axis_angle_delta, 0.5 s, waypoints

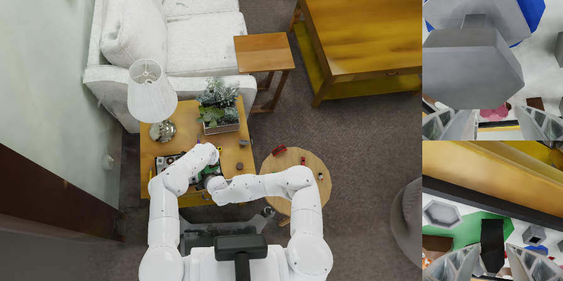R 420 71 68, 45 21 -87, -42 91 0, 31. L 477 230 43, 7 58 -81, -99 12 0, 39. Camera 17 59 1433, 40 -2 -92, -7 -100 -1

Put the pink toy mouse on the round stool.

right position: 0.0 0.0 0.0; rotation: 0.37 0.11 -0.92 0.1; gripper: 3.0
left position: 0.0 1.1 -1.4; rotation: 0.68 0.33 0.65 0.4; gripper: 3.7
